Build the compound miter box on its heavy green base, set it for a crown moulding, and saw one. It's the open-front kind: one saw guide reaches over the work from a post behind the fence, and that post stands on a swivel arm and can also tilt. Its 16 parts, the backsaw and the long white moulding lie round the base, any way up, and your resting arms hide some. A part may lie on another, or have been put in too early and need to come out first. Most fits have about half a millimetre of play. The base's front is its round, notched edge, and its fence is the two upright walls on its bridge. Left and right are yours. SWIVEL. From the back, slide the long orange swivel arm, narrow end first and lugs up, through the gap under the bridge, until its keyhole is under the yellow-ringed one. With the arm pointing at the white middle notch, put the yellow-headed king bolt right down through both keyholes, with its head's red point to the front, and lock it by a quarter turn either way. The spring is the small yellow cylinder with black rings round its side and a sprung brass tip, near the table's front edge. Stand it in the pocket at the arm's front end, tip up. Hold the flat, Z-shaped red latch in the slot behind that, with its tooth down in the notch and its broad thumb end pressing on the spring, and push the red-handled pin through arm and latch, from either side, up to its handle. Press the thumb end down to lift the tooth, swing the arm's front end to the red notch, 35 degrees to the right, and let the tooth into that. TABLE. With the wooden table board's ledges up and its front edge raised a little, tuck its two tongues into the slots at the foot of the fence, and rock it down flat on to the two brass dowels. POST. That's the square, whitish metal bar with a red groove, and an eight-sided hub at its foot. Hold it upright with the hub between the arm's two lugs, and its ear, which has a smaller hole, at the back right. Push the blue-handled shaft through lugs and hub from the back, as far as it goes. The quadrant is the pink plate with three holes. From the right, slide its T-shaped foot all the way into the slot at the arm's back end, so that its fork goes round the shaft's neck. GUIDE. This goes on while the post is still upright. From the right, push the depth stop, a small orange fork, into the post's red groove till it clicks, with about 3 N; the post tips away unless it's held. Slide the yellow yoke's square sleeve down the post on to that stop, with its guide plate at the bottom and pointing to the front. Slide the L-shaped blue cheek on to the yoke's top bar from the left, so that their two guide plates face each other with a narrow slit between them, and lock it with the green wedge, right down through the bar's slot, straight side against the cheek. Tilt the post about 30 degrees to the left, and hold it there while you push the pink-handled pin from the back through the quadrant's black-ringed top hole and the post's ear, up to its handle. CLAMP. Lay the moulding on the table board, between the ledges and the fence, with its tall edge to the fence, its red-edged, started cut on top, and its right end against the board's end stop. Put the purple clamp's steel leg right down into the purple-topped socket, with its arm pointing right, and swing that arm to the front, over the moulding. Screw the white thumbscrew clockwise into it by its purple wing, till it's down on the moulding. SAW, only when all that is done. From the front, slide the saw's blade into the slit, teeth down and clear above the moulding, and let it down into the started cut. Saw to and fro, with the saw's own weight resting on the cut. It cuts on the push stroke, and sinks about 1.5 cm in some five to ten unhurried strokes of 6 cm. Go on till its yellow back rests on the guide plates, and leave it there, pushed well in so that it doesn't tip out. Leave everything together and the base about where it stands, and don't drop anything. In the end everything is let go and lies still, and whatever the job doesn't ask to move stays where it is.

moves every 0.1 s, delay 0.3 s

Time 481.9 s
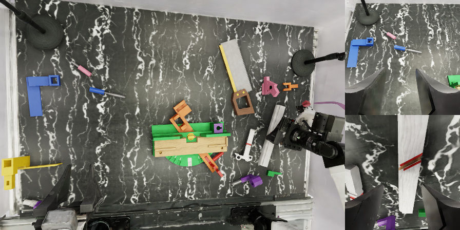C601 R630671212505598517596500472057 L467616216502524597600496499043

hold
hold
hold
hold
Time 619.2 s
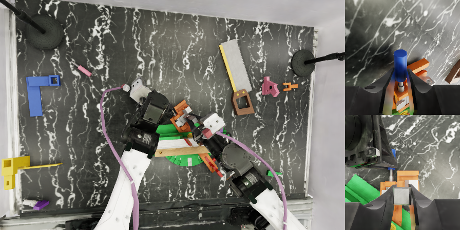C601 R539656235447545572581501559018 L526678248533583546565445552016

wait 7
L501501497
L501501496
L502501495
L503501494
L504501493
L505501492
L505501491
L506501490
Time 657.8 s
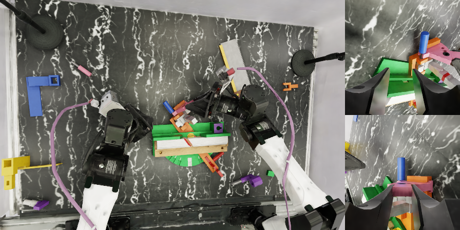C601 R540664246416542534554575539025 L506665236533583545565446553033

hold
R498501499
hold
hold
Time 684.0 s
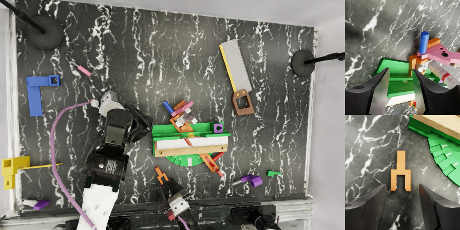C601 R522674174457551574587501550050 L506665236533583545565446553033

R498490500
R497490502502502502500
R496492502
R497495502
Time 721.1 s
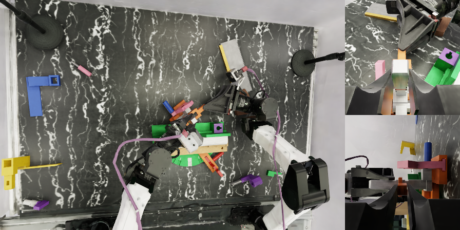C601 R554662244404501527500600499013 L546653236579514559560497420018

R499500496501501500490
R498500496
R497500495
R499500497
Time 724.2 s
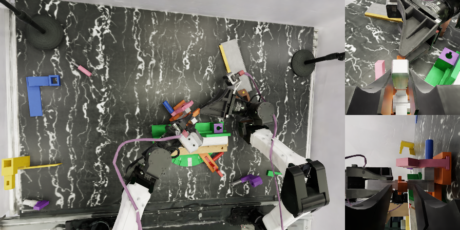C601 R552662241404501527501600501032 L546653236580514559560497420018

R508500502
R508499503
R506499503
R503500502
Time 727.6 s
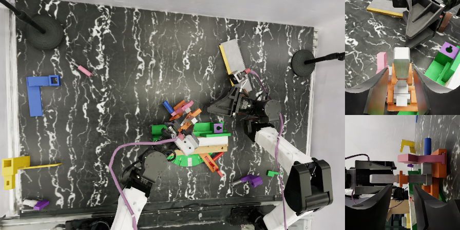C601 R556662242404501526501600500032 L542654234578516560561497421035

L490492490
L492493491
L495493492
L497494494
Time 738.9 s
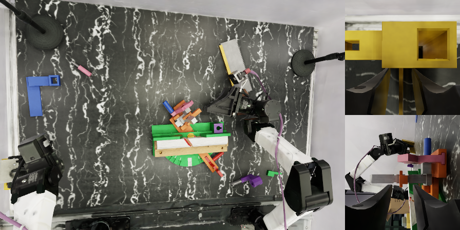C601 R556662242404501526501600500032 L408679196423561484494517598031

L500500500500500500479
hold
hold
hold
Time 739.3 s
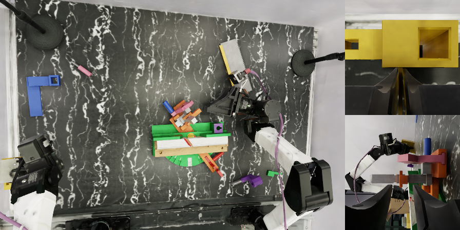C601 R556662242404501526501600500032 L408679196423562484494517598005

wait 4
L505493503500502500496
L510486505500505500496
L520485511500510500496
L528485515501514500496
L533486519501517501496
L534489517501518502496
L532490517501517502496
L531491518502517502496
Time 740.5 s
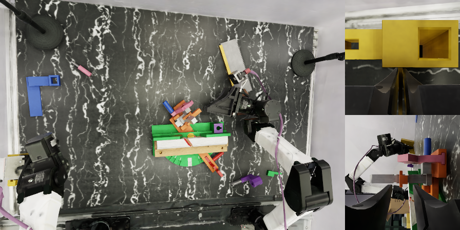C601 R556662242404501526501600500032 L415678200423563493505517598005

L530489521503517502496
L528489522504516502496
L520489517504512502496
L517491516504511502496
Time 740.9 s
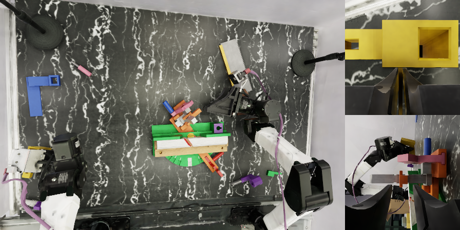C601 R556662242404501526501600500032 L426678204423564505523520595005

L515491514504510502496
L516492515505510502496
L515491515505509502496
L513490514505507502496
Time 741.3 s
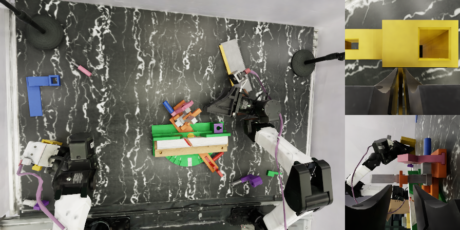C601 R556662242404501526501600500032 L432678207424564513534521592005

L511490513505506502496
L510491512505505502496
L509491512505505502496
L509492512505505502496
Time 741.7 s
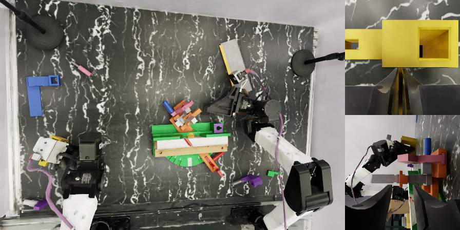C601 R556662242404501526501600500032 L437678209425564519541521589005

L508492511505505502496
L506493509504504502496
L504493507504502502496
L502492507504501501496
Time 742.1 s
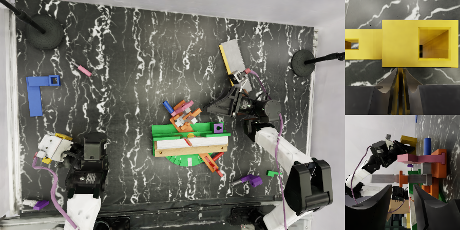C601 R556662242404501526501600500032 L439678211426563523545520587005

L502492506504501501496
L502492506504501501496
L502492506504501502496
L502492506504501502496
L501492505504501502496
L499493504503500502496
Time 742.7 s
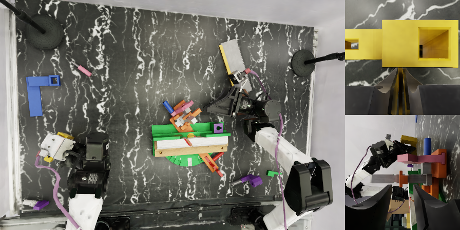C601 R556662242404501526501600500032 L440678212427563525546519587005

L497495502
L497497500
L497498499
L497499499
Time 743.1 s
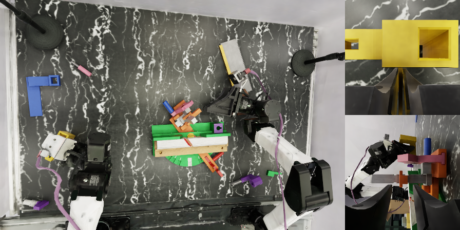C601 R556662242404501526501600500032 L441677213427563528547516587005

L498499499
hold
hold
hold
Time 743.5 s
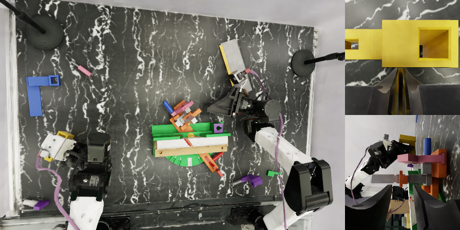C601 R556662242404501526501600500032 L440676213426562528547517587005

hold
L500504500
L500507500
L500508500
L500510499
L500512498
L500511498
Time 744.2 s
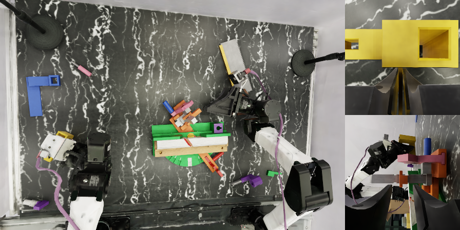C601 R556662242404501526501600500032 L440676214426561528546516587005

L500510498
L500509498
L500508498
L500509497
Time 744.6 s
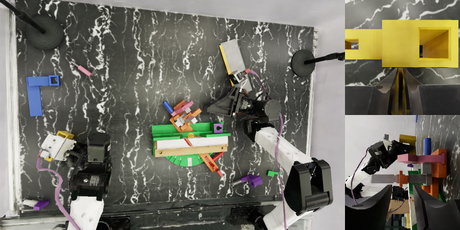C601 R556662242404501526501600500032 L440677214426561528546516587005

L500508497
L500505498
hold
hold
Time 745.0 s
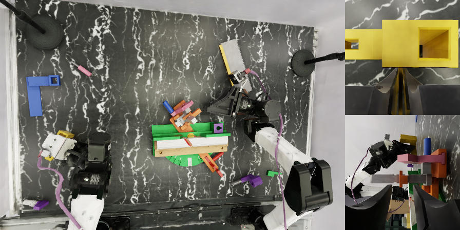C601 R556662242404501526501600500032 L440679213426561528546517587005

hold
L500499500
L500500500500500500518
L500500500500500500518
L500499500500500500516
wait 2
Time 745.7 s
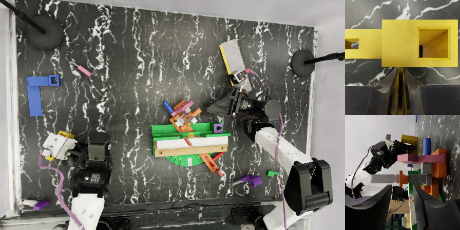C601 R556662242404501526501600500032 L440679213426561528546517587020

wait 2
L505490499
L510480498
L515470499
L518461501
L512466501503499499500
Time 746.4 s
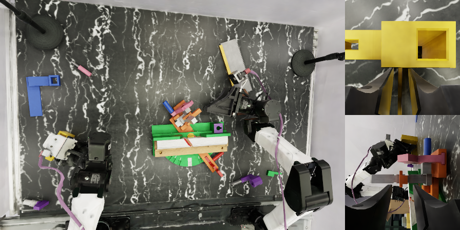C601 R556662242404501526501600500032 L441678213426561527547519586021

L505477498503498500500
L500488496
L500492497
L500492499
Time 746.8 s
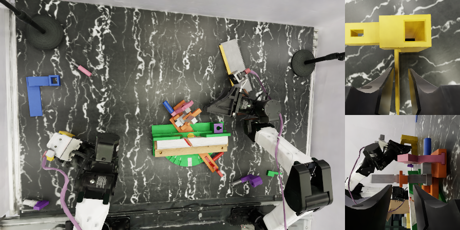C601 R556662242404501526501600500032 L445671214426561529548518586021

L501492500
L501492502
L501493503
L501495503
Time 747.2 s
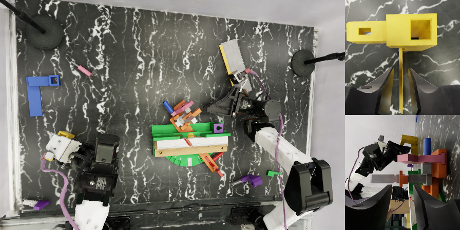C601 R556662242404501526501600500032 L445671212426561527547519586021

L501497503
hold
hold
hold
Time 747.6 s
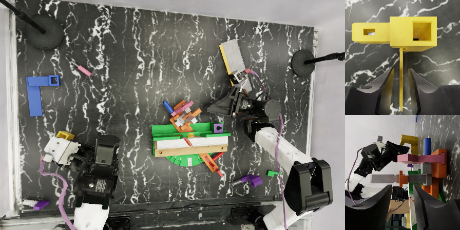C601 R556662242404501526501600500032 L445669213426561528546517587021

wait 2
L503487500498501499500
L506473501496502498500
L507459499490505495534
L506453493484508492534
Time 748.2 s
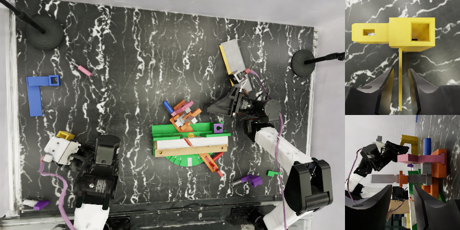C601 R556662242404501526501600500032 L445668213426561528547517587021

L503462485478512488525
L501474478473515486500
L498486475471518485500
L498491476471520484500
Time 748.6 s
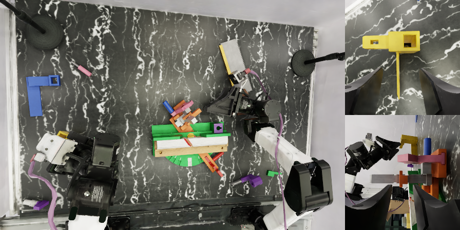C601 R556662242404501526501600500032 L448652217429564530551518584055

L501493480474522482500
L501493483477524481500
L502495486480525481500
L503497488482526480500
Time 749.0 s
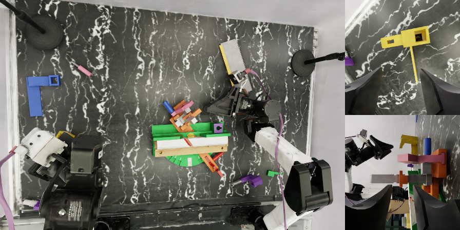C601 R556662242404501526501600500032 L445646213439576523564529571055

L504498491485528480500
L504499494488529480500
L503502497490530480500
L503503499493530480500
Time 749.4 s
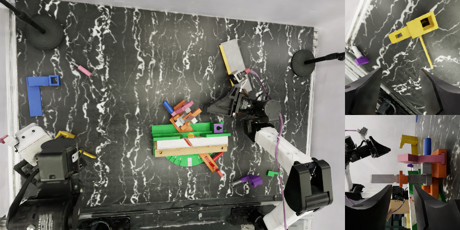C601 R556662242404501526501600500032 L444643210454587520580530552055

L503503502496531481500
L503505505498531481500
L503507508501532482500
L502507511504532482500
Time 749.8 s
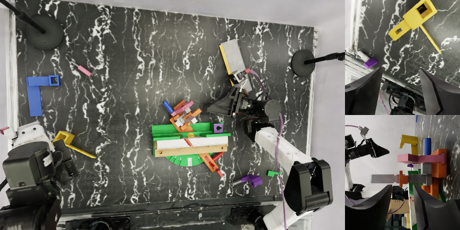C601 R556662242404501526501600500032 L442643208471594519593523530055

L501510514507533483500
L501513517509533484500
L501518519512533485500
L501523519513533486500
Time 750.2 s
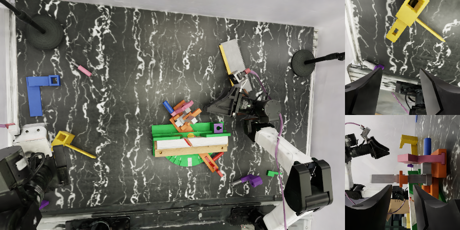C601 R556662242404501526501600500032 L441644207488597522599511506055

L501529520515532487500
L501530524518531488500
L504531526518528489500
L506528527517524491500
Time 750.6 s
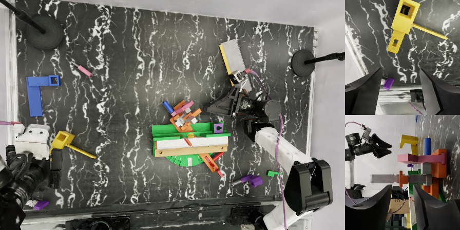C601 R556662242404501526501600500032 L439649209503596529598502482055

L508525527515519492500
L508522524513515493500
L508522520510511493500
L509522516508509492500
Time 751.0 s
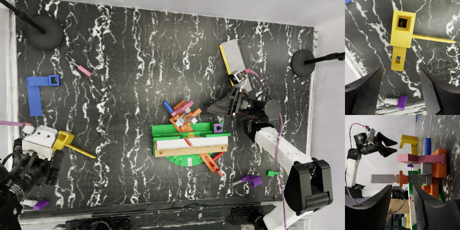C601 R556662242404501526501600500032 L438656213514592536593501463055

L509521514506507492500
L510520512505506492500
L510520512504505492500
L511520511504505492500
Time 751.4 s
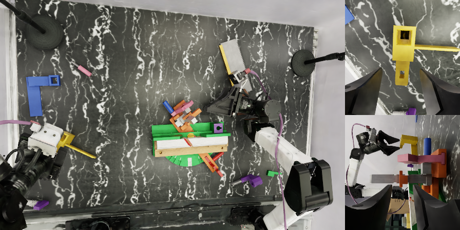C601 R556662242404501526501600500032 L439659216516590540590503457055

L511519510504505492500
L511516508504505492500
L511513507503505492500
L511512507503505492500
